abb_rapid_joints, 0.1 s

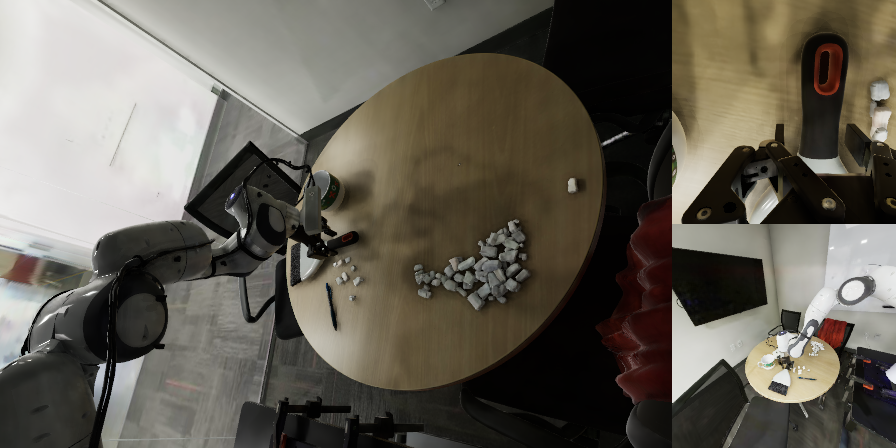R joints -2 62 14 -90 -25 148 -77, 645 135 21, 0 0 -100, -98 -22 0, 60. Camera 291 -615 741, 37 67 -64, 12 -72 -68
MoveAbsJ [-2.1,62.4,14.5,-89.8,-25.4,148.4,-76.9], vmax, fine, tool0;
g_MoveTo 59.7;

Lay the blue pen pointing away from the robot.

MoveAbsJ [-3.0,56.6,15.3,-94.4,-24.4,146.7,-76.5], vmax, fine, tool0;
g_MoveTo 60.0;
